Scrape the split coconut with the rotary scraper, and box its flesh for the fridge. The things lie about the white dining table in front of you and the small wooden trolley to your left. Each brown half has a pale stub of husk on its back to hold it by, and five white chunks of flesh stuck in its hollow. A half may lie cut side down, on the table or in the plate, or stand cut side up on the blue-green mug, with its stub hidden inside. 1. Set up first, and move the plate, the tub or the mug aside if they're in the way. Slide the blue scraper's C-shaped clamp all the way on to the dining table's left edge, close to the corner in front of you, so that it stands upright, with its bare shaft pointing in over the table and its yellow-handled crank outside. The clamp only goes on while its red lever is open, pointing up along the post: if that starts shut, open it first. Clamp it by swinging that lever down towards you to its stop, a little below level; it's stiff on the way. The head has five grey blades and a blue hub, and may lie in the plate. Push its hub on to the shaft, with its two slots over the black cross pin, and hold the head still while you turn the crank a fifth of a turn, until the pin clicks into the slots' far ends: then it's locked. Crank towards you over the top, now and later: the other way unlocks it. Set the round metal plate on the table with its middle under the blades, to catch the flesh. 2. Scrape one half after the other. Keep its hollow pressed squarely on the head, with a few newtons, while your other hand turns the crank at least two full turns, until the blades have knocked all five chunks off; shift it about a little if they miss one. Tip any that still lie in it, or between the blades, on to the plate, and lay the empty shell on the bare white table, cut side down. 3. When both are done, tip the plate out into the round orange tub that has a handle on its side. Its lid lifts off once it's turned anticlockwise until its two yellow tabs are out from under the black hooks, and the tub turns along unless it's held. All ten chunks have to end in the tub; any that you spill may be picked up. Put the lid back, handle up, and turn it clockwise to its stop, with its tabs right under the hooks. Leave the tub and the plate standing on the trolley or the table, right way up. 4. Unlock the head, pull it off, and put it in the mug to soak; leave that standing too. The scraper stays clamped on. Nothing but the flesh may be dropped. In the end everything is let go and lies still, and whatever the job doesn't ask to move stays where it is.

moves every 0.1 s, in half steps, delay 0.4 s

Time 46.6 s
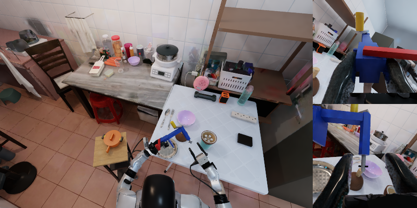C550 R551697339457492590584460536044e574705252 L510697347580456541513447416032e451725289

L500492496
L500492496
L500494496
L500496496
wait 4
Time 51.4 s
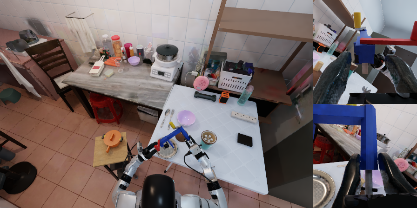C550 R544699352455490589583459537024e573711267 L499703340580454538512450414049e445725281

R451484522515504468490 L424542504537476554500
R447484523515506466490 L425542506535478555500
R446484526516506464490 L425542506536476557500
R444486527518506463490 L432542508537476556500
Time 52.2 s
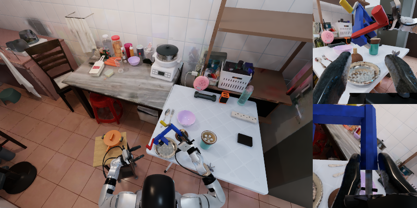C550 R532696359456494589567431529024e572709279 L475714337590487541542511410049e432718273

R440492517517506461490 L457540517537476554500
R439492515519504460490 L464540519537476554500
R438492516519504460490 L470540521537478554500
R441494513518504463490 L476538520537478554500
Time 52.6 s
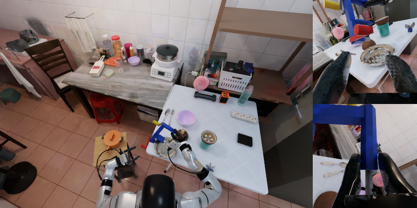C550 R523696363457499590551417523024e569707287 L470719338588502548543541419049e431717272

R443494514518506463490 L480538521537478554500
R449494512516508465490 L485536521537478554500
R451490513517506467490 L487534522539478555500
R457488511519506471490 L487534522537480554500
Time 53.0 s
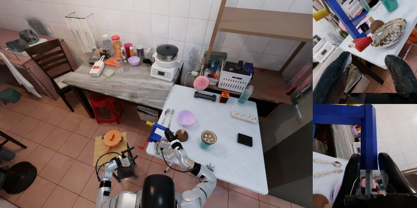C550 R510697365458503591527405515024e563704297 L466725341578517560532573439049e431718270

R463486510518504474490 L485534523536480552500
R475482508516504485490 L484528519530482544500
R490478506512502493490 L487526516526484539500
R495476504511502500490 L486518508516488524500
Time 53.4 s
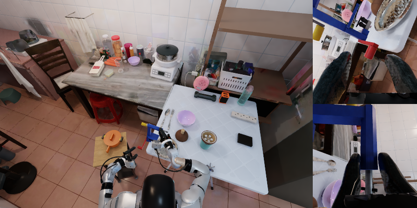C550 R503699367461506592510401511024e557701303 L466730344567523571515589458049e433720269

R495472504512500502490 L488514503507492512500
R495468504512500502490 L490510497500496504500
R493468503512498502490 L491508499
R494468502512498502490 L490508497
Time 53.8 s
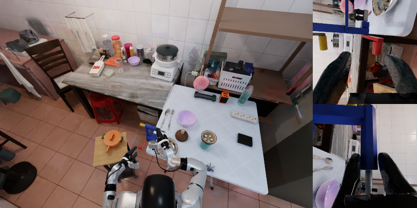C550 R499700367463508593500400508024e553700306 L466733348555523580495597475049e437723267

R494470502512498502490 L490510497
R494468502512498502490 L491508499
R494468502512498502490 L491508499
R494468502512500504490 L490508497
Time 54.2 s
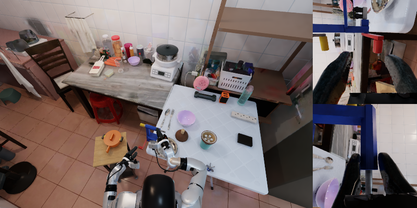C550 R499701367463508593500400509024e553700306 L466734348554523581492597477049e437723267

R494468502512500504490 L490508497
R494468502512500504490 L490508497
R494470502512498502490 L491508499
R493468503512498502490 L491508499
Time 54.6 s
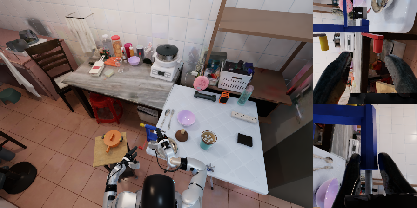C550 R500701367463508593500400509024e554700306 L466734348554523581492597477049e437723267

R493468503512498502490 L490508497
R494470502512500504490 L490518506499496503491
R494470502512500504490 L491528516499496503491
R494468502512500504490 L499536530499496503494
R494468502512498502490 L508536538
R494470502512498502490 L517534543
R493470503512498502490 L520534544
R487470499510496503490 L509526529
R482472498510494503490 L501516513
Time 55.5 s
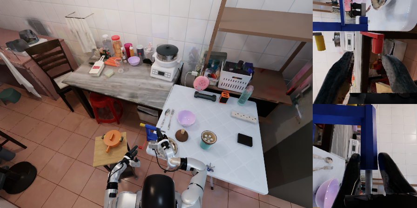C550 R499700367463508593500400508024e553700306 L467736352553523582492597478041e438724271

R489472500510496503490 L494512500
R490470502510498504490 L494510500
R492470501510498504490 L494508500
R494470502510500504490 L494508500
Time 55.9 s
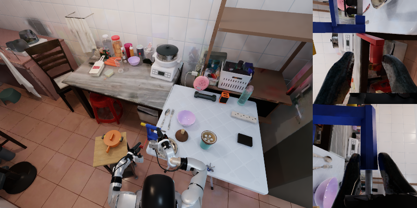C550 R500700368464508593499400508024e554700306 L471739358553524582492597477041e441725277

R494470502510498503490 L494508500
R494470502512500502490 L493508499
R494470502510498503490 L493508499
R494470502512500504490 L493508499
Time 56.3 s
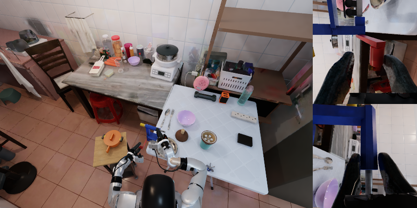C550 R500700367463508593499400508024e554700306 L471739358553524581491597477041e441725278

R492470501512498504490 L493508499
R494470502512498504490 L493508499
R493470503512498502490 L494508500
R494470502510500503490 L494506500
R497470503510500503490 L496504500
R494470502510500503490
R492468501512498504490
R493468503512498504490
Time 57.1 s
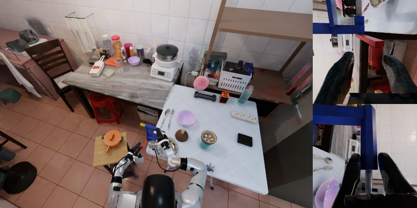C550 R499700367463508593499400508024e554700306 L470740358552524582492597477041e441725277

R492468501512498504490
R493468503512498504490
R494468502512500504490
R494470502512500502490
R494470502512500502490 L505508496499502498495
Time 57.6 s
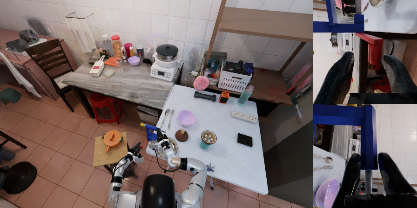C550 R500701367463508593499400508024e554700306 L470740358552524582491597477041e441725277

R493470503512498502490 L512516491499502498495
R492470501512498502490 L510514492499502498494
R492468501512498504490 L509506494500502500494
R494470502510498504490 L504500499500502500494
R493468503512498504490 L504500499500500500494
R494468502512498504490 L504500499500500500494
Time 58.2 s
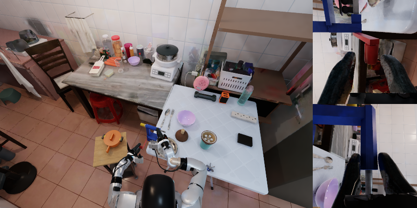C550 R500701367463508593499400508024e554700306 L470742358552524582492597476036e441725277

R494470502512500502490 L502498499502500499494
R494470502510500503490 L504492500502502499494
R494470502510500503490 L504486500501502497494
R492468501512498502490 L503476501499502498494
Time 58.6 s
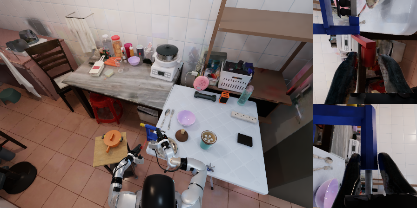C550 R499700367463508593500400508024e554700306 L471742357552525582492597476028e441725277

R492466501512498504490 L503466501501504497494
R492468501512498504490 L502454506503504497494
R493470503512498504490 L505450507503506497495
R494470502512498502490 L507444512502506495495
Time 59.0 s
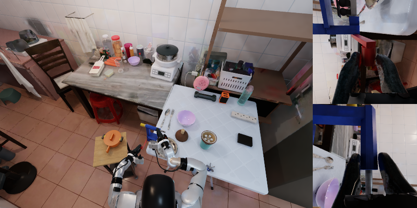C550 R500701367463508593499400509024e554700306 L471742357552526581491596475019e441725277

R494472502510498503490 L509440516502506495507
R494474502510498503490 L511442522502506495500
R492474501510498503490 L511444523502506495500
R489474500510498503490 L512450530502506495500
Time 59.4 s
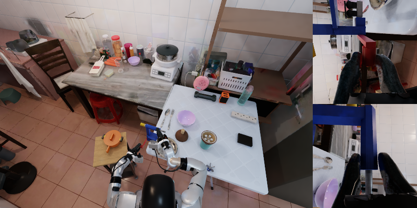C550 R500700367463507593500400507024e554700306 L470736358554527580490596475019e440724278

R487476499509496501490 L513456532500506496500
R487476499509496501490 L513464533500506496500
R487476499509496501490 L514472535499506496500
R487474499510496503490 L514478535
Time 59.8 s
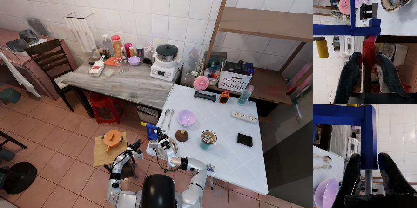C550 R501700368465507593500400507024e554700306 L472729361557525578491597476019e439722282

R487472499510496503490 L515482537497504499500
R487472499510496503490 L514488535
R487472499510496503490 L515494533497504499500
R487472499510496503490 L512498530497504499500
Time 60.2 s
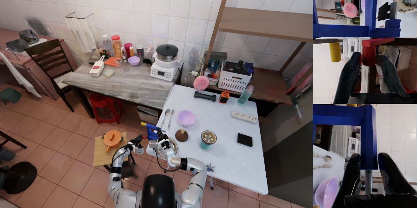C550 R501700368465507593500400508024e554700306 L475722368560523576491597477019e441718290

R487470499512496502490 L511500528
R489472500512496502490 L511502523497504499500
R494472500512498502490 L510504520
R494472500512498502490 L508504514
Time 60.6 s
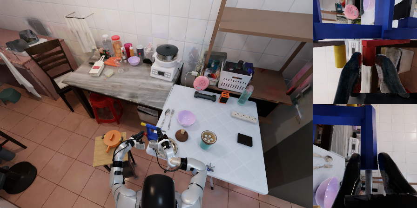C550 R500700368465508593500400508024e554700306 L477720373562524575491597476019e442715296

R494472502512498502490 L507504508
R494472500512498502490 L506504504
R492472501512498502490 L505502502
R491470499512498502490 L505502502
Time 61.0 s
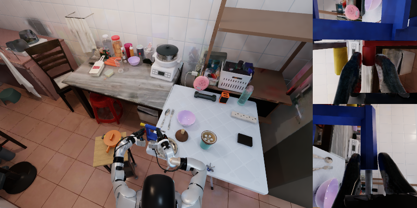C550 R500700368464508593500400508024e553700306 L478720377563523574492597476019e444712301

R491470499512498502490 L505500502
R492470501512498502490 L505500502
R492470501512496504490 L503500501
R491470499512496504490 L503500501
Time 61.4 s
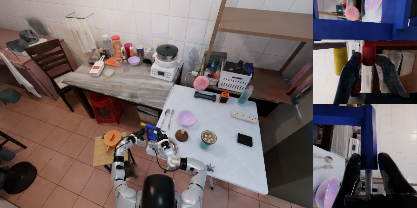C550 R500701368464508593499400508024e553700306 L479720378564523573492597476019e444712301

R491468499512496504490 L503500501
R491468499510498504490 L503498501
R491468499510498504490 L504498500
R491468499510498504490 L503498503
R491468499512496504490 L503500501
R492468501512496504490
R491470499512496502490
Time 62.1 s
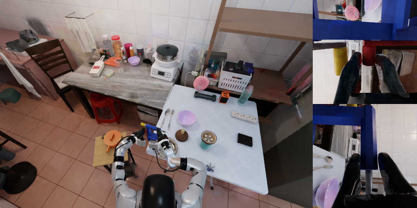C550 R500701368464508593499400508024e553700306 L479721378564523573492597476019e444712301

R491470499510496503490
R491472499510498503490
R493472499510498503490 L502500499500502500516
R493472499512498502490 L498500501500500500516
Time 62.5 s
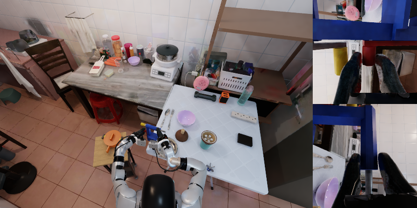C550 R500701368464508593500400508024e553700306 L479720378564523573492597476019e444712301

R496474501512498502490 L472488468502500499510
R497478503510500503490 L449476436
R499478503510500503490 L437488411502498499500
R509478505510504503490 L440506408502496499500
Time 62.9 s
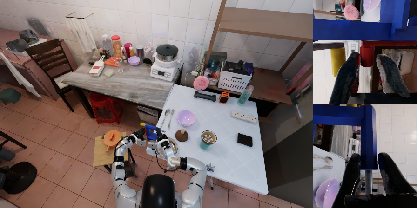C550 R499700367463507593500400508024e553700307 L478721378563525573491596475033e443713299

R475490519510502504490 L453534413504494499500
R439500531509500507490 L463552422504492500500
R420518538511498506490 L471576438506492504500
R425530538512498504490 L477596447503492507500
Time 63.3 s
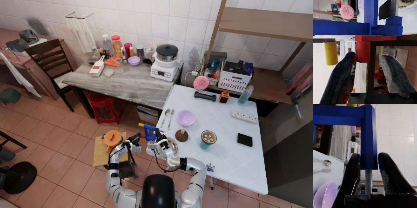C550 R497699367461506592500400507024e552700307 L470724366562529573489595472034e438716290

R454556529509500501490 L484564470502494506500
R476578520 L490528487
R493590509
R498590505
